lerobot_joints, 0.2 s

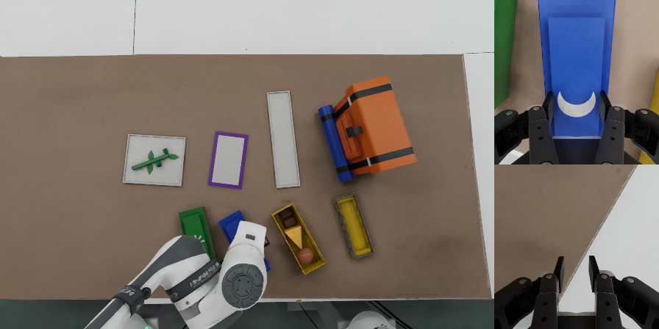R joints -12 -21 -23 -143 -17 130 -50, 376 -671 162, 8 -12 -99, 47 -87 14, 32. L joints 11 3 -68 -134 5 135 -86, 309 5 64, 0 1 -100, 48 -88 -1, 50. Camera 450 -11 870, 12 1 -99, -1 -100 -1
{"right_j1.pos": -11.6, "right_j2.pos": -21.0, "right_j3.pos": -22.9, "right_j4.pos": -142.7, "right_j5.pos": -16.6, "right_j6.pos": 130.0, "right_j7.pos": -50.0, "right_grip.pos": 36, "left_j1.pos": 10.6, "left_j2.pos": 3.2, "left_j3.pos": -67.7, "left_j4.pos": -133.6, "left_j5.pos": 5.2, "left_j6.pos": 135.0, "left_j7.pos": -86.3, "left_grip.pos": 57}

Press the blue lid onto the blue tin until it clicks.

{"right_j1.pos": -11.6, "right_j2.pos": -21.1, "right_j3.pos": -22.6, "right_j4.pos": -143.0, "right_j5.pos": -16.8, "right_j6.pos": 130.0, "right_j7.pos": -49.6, "right_grip.pos": 41, "left_j1.pos": 10.6, "left_j2.pos": 3.3, "left_j3.pos": -67.7, "left_j4.pos": -133.6, "left_j5.pos": 5.2, "left_j6.pos": 135.0, "left_j7.pos": -86.3, "left_grip.pos": 18}
